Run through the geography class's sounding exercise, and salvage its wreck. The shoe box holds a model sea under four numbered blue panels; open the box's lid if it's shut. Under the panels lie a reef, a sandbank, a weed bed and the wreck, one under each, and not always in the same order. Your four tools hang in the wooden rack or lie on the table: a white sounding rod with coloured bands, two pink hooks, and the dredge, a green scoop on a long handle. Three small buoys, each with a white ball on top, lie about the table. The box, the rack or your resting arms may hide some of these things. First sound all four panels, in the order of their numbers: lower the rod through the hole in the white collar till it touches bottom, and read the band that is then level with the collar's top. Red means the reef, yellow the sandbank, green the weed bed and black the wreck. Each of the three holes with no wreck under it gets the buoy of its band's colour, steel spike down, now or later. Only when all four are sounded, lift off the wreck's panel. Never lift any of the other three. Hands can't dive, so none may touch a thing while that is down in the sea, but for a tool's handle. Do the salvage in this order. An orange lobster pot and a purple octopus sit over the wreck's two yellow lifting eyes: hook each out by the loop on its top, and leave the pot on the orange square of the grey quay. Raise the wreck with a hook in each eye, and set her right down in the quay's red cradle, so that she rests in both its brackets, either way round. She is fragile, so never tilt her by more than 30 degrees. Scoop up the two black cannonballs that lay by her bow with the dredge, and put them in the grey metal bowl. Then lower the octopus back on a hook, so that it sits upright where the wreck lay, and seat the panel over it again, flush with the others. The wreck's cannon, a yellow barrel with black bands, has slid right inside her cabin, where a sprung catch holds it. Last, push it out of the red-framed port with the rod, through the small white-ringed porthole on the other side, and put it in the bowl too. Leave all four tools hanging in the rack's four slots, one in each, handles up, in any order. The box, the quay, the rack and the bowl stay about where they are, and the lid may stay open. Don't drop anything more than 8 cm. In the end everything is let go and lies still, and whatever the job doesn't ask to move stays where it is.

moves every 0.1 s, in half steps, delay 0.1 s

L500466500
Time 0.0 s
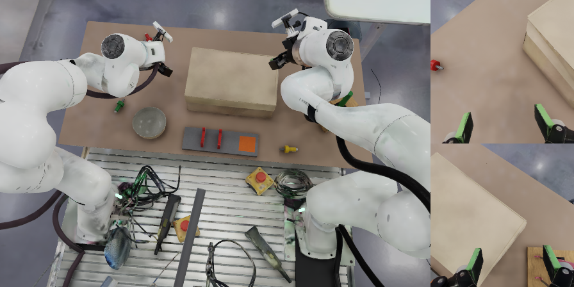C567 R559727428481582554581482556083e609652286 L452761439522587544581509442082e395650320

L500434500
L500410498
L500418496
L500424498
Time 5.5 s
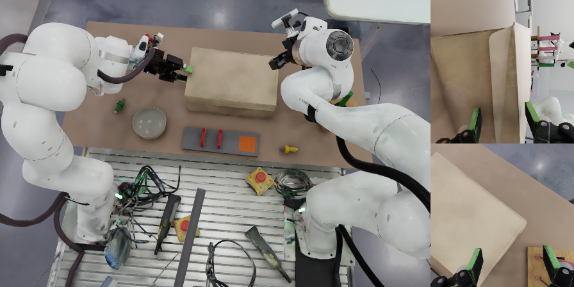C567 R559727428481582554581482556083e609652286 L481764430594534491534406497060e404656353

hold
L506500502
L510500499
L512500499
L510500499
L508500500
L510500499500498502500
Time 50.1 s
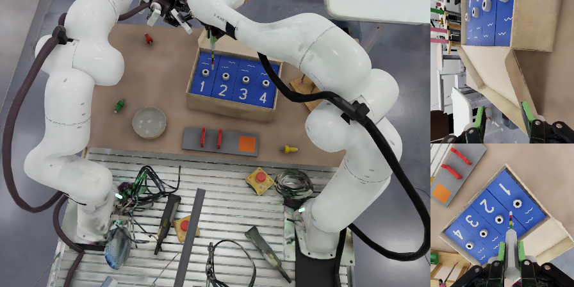C567 R505712430500600499434500575018e580656339 L484751481583549473447584491050e414683387

R526500495
R522500495
R522502495
R528502495
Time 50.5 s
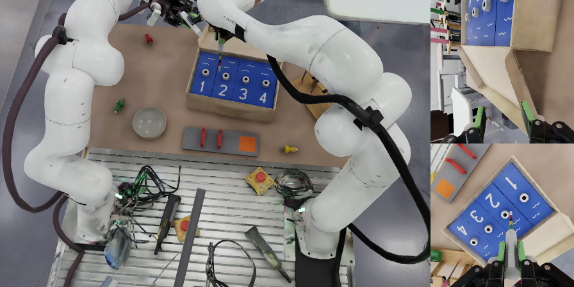C567 R509712429500600499434500575018e583654336 L484751481583549473447584491050e414683387

R520500495
R512506495
R508510498
R510512497
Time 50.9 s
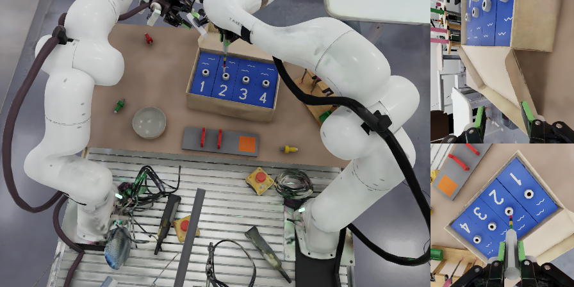C567 R512713429500600499434500575018e585652334 L484751481583549473447584491050e414683387

R510512497
R510510497
R506504500
hold
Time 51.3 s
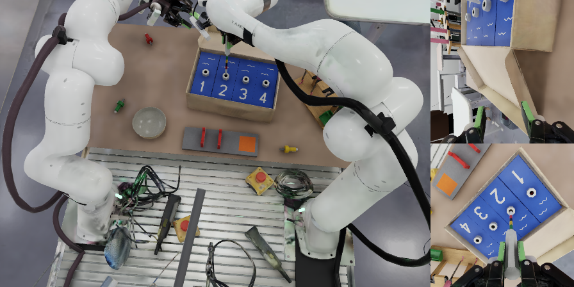C567 R513715428500600500434500575018e586652333 L484751481583549473447584491050e414683387

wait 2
R502504500
R502512500
R502516500
R500516500
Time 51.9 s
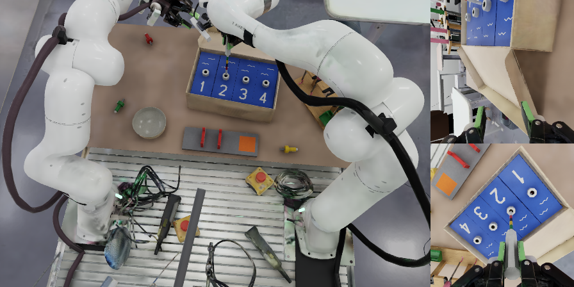C567 R514717428500600500434500575018e586652332 L484751481583549473447584491050e414683387

R500514500
R500514498
R500514498
R502514500
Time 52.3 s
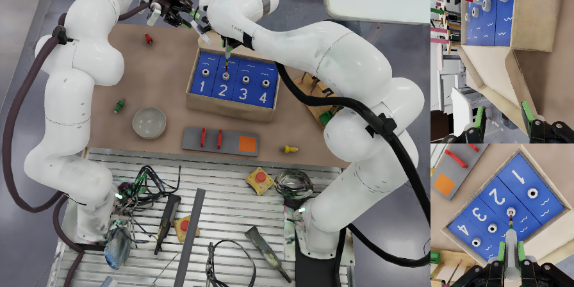C567 R514720428500600500434500575018e586652332 L484751481583549473447584491050e414683387

R500510500
R500510500
R500512500
R500516500
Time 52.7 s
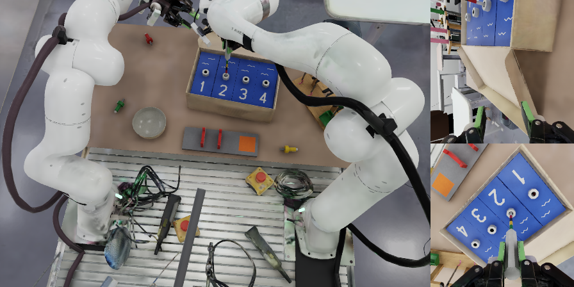C567 R514722428500600500434500575018e586652332 L484751481583549473447584491050e414683387

R500516500
R500514500
R500516500
R500512500
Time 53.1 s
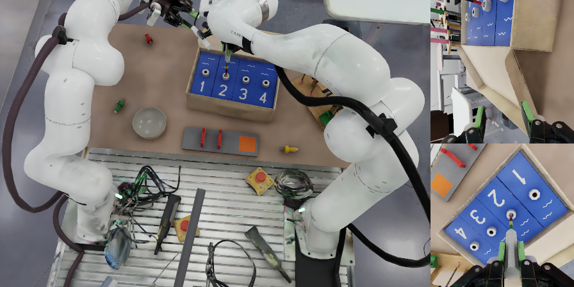C567 R514725428499600500434500575018e586652332 L484751481583549473447584491050e414683387

R500510500
R500510500
R500516500
R500518500
